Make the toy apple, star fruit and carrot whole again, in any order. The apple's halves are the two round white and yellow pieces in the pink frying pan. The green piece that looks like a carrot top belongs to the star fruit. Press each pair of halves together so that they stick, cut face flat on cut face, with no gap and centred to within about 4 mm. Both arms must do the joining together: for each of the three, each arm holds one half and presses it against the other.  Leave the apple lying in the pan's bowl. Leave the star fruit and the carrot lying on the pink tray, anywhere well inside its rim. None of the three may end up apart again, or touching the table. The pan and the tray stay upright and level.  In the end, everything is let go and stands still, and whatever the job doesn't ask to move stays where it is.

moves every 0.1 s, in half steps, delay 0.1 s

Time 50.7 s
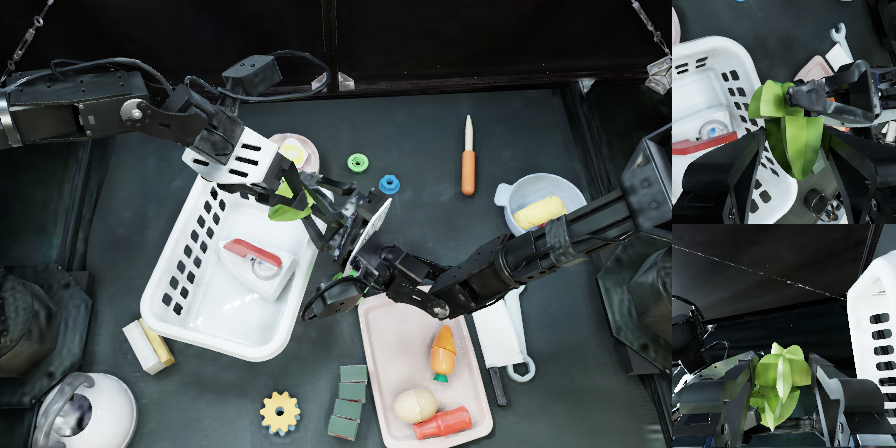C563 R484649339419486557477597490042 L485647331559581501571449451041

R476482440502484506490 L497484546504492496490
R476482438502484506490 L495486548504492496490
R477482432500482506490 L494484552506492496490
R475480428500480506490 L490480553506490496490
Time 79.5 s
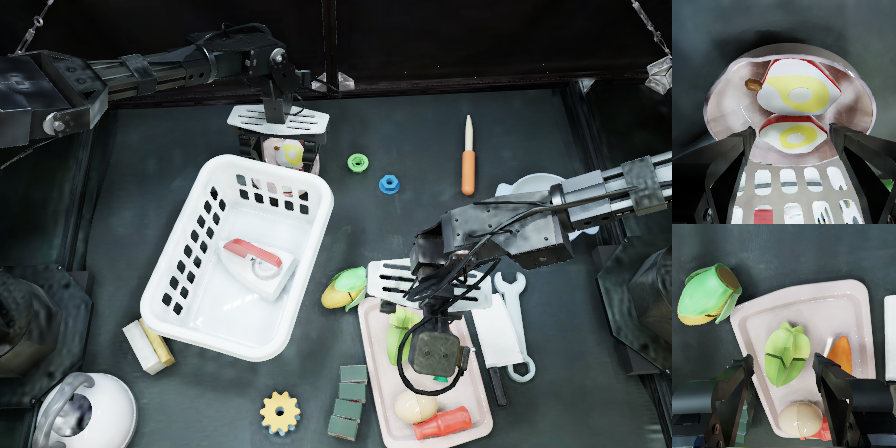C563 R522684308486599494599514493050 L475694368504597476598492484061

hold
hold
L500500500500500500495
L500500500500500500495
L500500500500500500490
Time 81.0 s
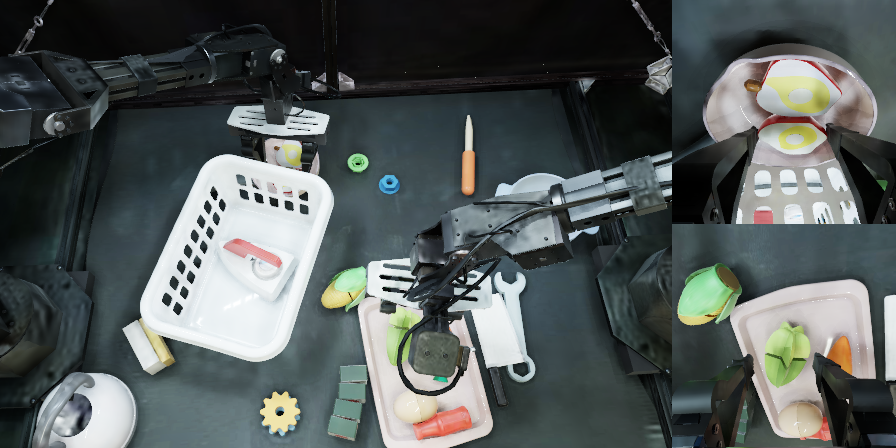C563 R522683308485599494599514493050 L475695368504597476598492484055

R500454506491504511500 L500452502514496495500
R503446512491506513500 L502428504519494491500
R509448541485514515500 L505406512527490486500
R515450567477524514500 L509396517533486482500
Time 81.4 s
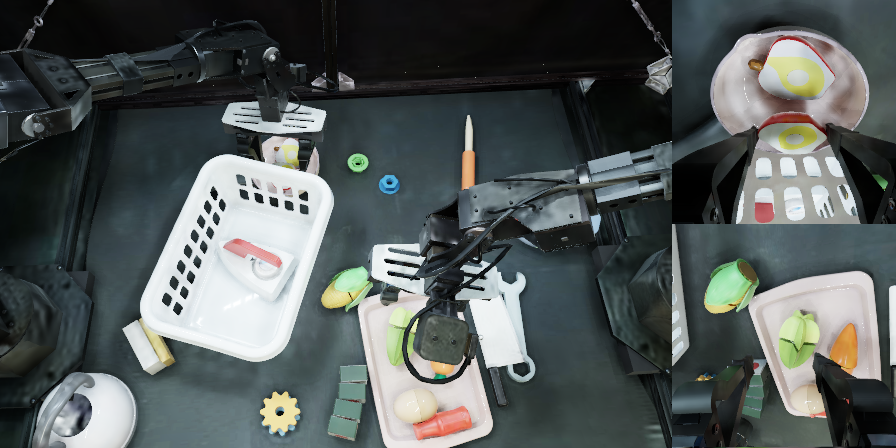C563 R521675309477597489597522489050 L475689367506598482599491486055

R516460583475530514500 L516406525533484480500
R516466583477530512500 L522424534531484480500
R514478561483522509500 L520444531525486484500
R514480559483522511512 L526450534523486484500
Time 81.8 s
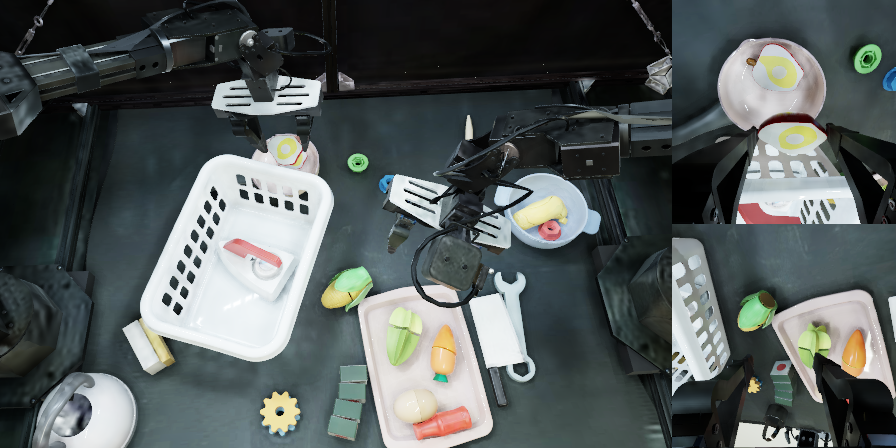C563 R522666322465592482591529471050 L477676371517599501598483492055

R514480563483522513512 L533452538525484482500
R514482561485522511507 L532458536523488484500
R514480563485524513500 L540452531523488482500
R514478565485524517500 L546448525525488480500
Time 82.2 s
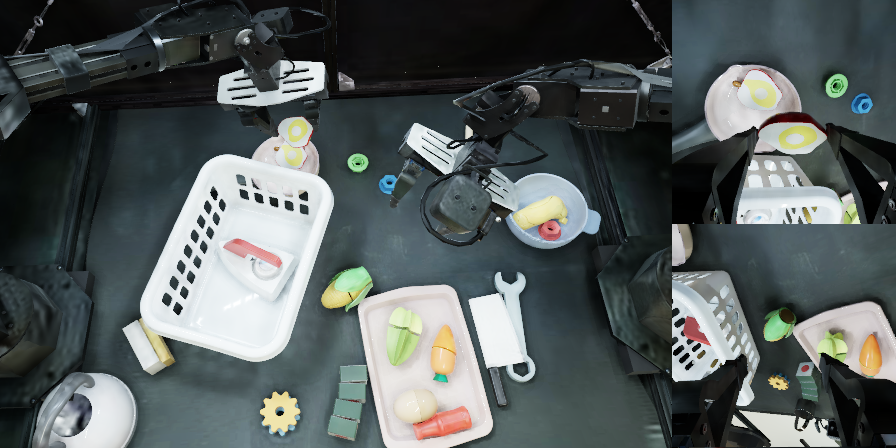C563 R523661333454586480584534458061 L482672376524596514597476498055

R512480561487522515500 L549446521523490480500
R512480565487522515500 L553446514524494476500
R512478565487520517500 L559442512524492474500
R510480563489520517500 L556444508522494473500
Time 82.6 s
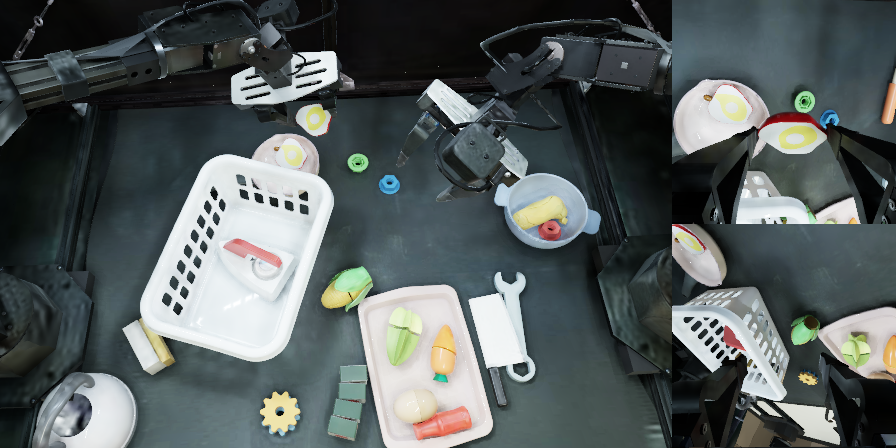C563 R524656345443580481574540446061 L490667379533591526594466501055

R511478569491522519500 L556448500520496475500
R509474569491520521500 L558448496520496473500
R509476567491520521500 L559450492518498473500
R509476569493520522500 L559448490518498471500
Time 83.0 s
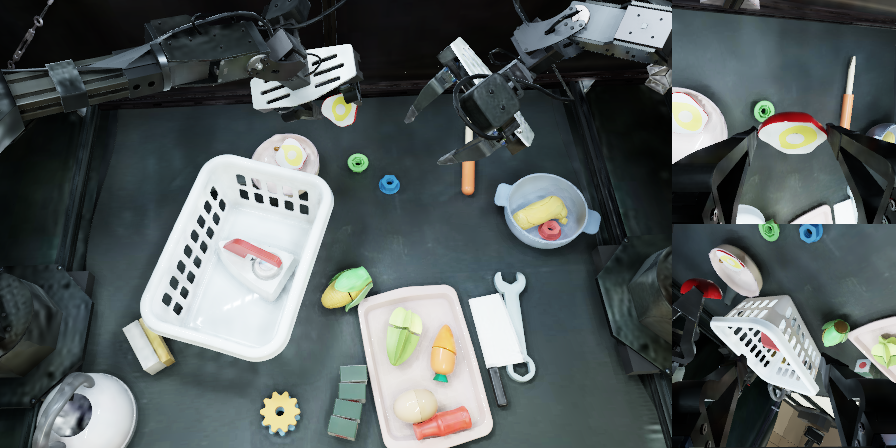C563 R526650357431571485561547436061 L500661378544582536588453500055

R505474573494520524500 L561446490516498469500
R505476573494518524500 L557448492514500471500
R483492567491512521500 L536458494511502481500
R466506556487506521500 L516470501507502490500
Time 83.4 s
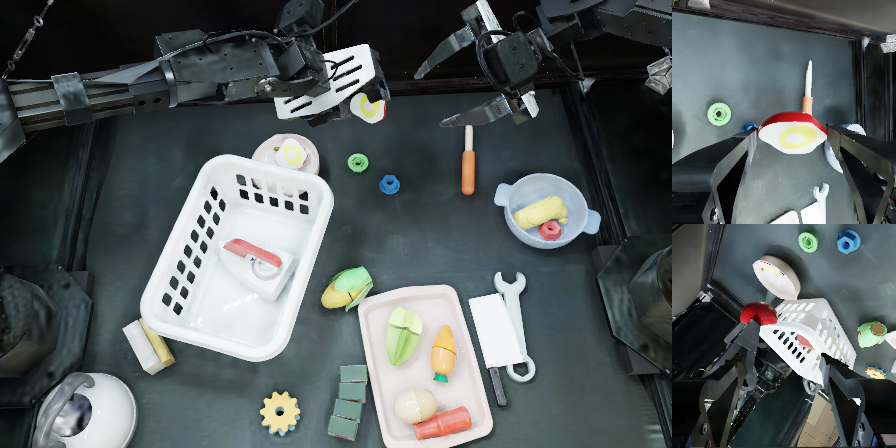C563 R527644369420560492547554430061 L509656376555572542580440498055

R459514543487502519500 L504478504504500494500
R468518526489502511500 L502480506
R477516514494504506500 L502480506
R478520506 L500480504
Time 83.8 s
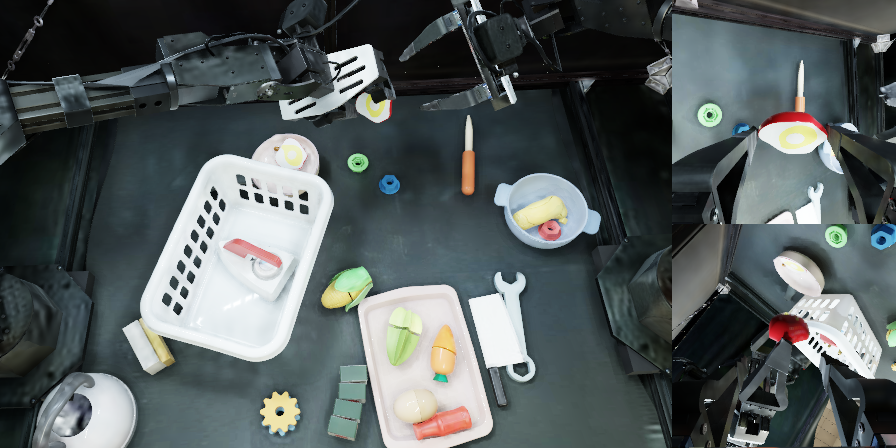C563 R522645375415552491540555427061 L511655376556571543579439496055

R474522500 L500484504
R478518497 L500488504
R482518497 L500492502
R482518499 L500496502
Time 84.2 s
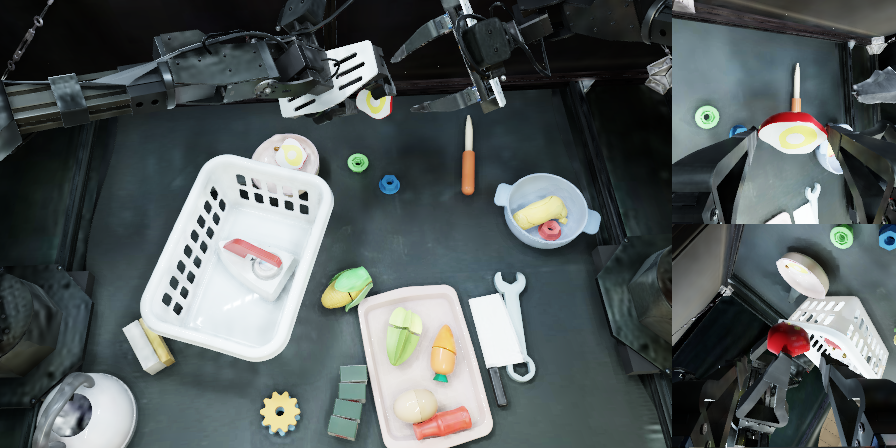C563 R519647376414551492539555426061 L511653376557569543578438496055

R482520499
R484514499
R484514499
R484516499
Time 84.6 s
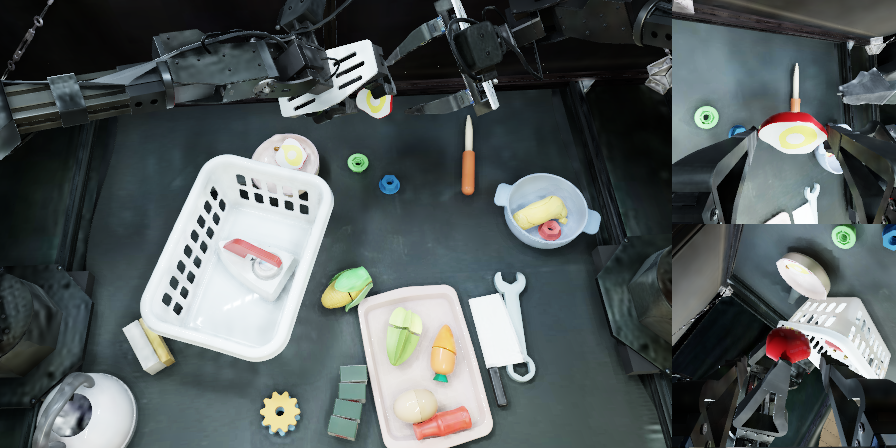C563 R517648376414551493539555426061 L511653376557569544578438496055

R484518497
R488514497
R492512497
R494510498
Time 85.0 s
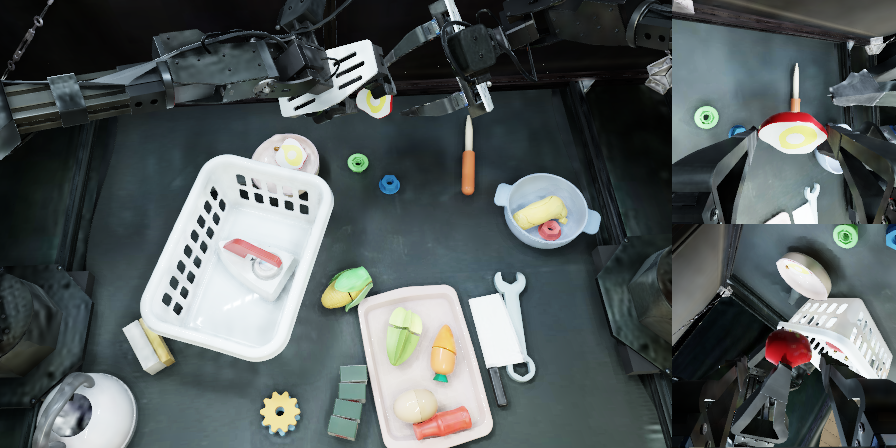C563 R516649375414551492539555426061 L511653376557569544578438496055

R494510498
R496508498
R496504500
hold
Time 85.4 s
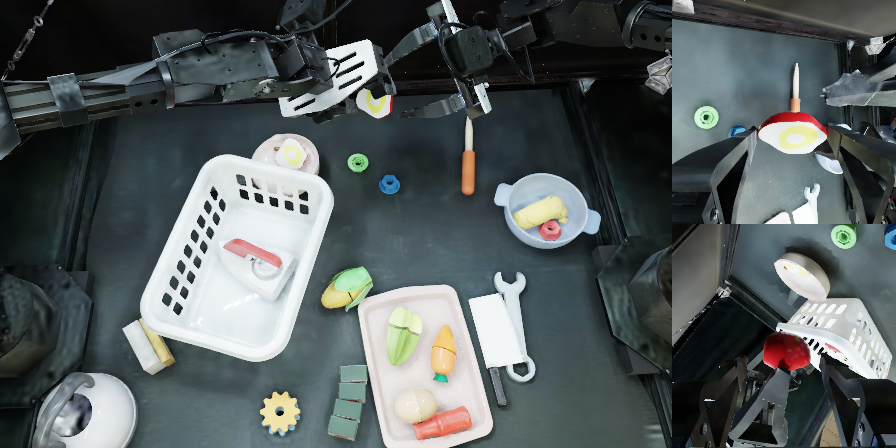C563 R515650375414551492539554426061 L511653376557569544578438496055

hold
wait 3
R498508498498496502500
R496512496498494504500
R496512498498496504500
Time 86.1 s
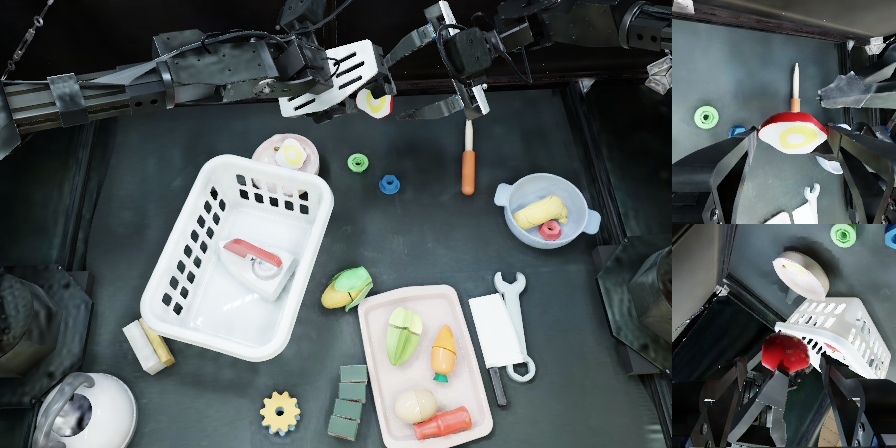C563 R514651375414551490540554426061 L511653376557569544578438496055

R496508502
R494508502
R494506500
R492506499
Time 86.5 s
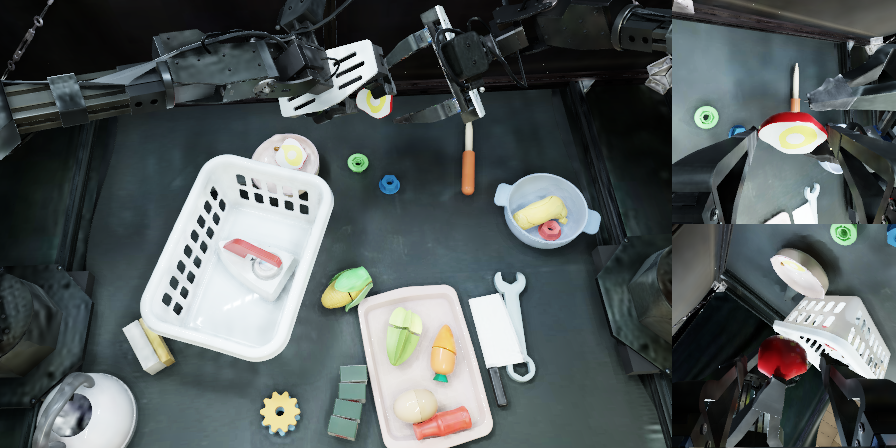C563 R513652375414549488540554426061 L511653376557569544578438496055

R492506499
R492504501
R496502502
hold
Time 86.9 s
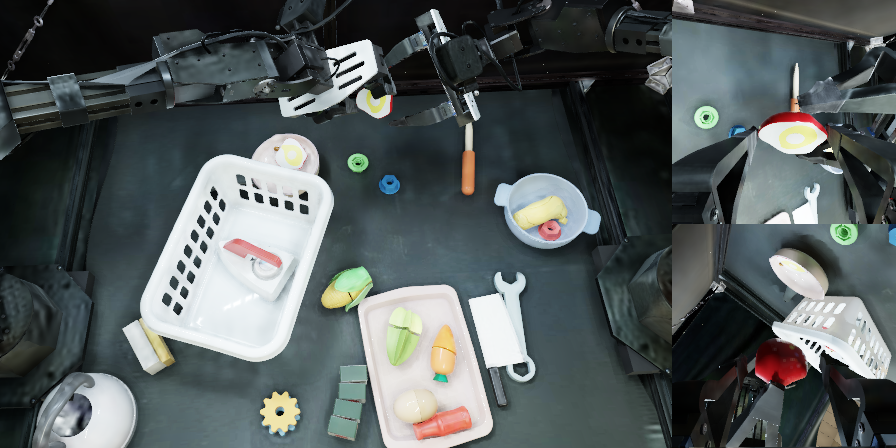C563 R512653374414549488541554426061 L511653376557569544578438496055

hold
R500500502500500500493
R500498502500500500493
R500500500500500500486
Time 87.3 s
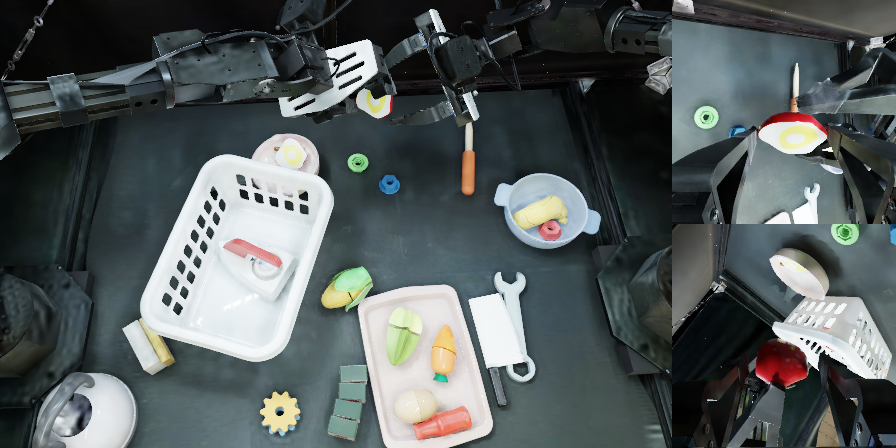C563 R512653374414549488540554426057 L511653376557569544578438496055

R500500500500500500486
R500500500500500500486
R500502498500500500486
R500502498500500500493
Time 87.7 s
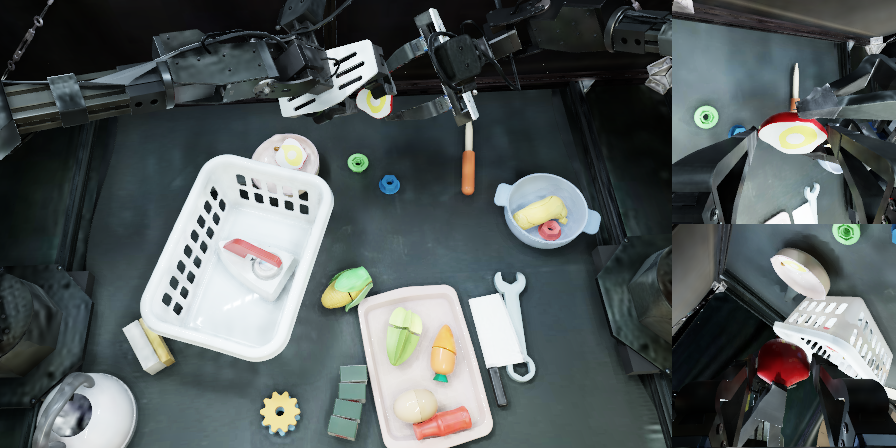C563 R511653374414549489540554426046 L511653376558569544578438496055

R500500498500500500493
R500500500500500500493
hold
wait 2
L502500500500500500514
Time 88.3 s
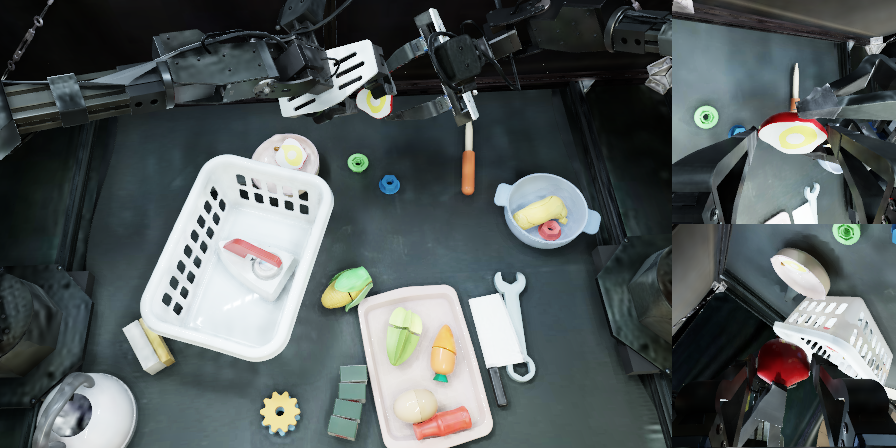C563 R511653374414549489540554426046 L511653376558569544578438496055

L500502500500500502507
L500500500500500500505
hold
hold
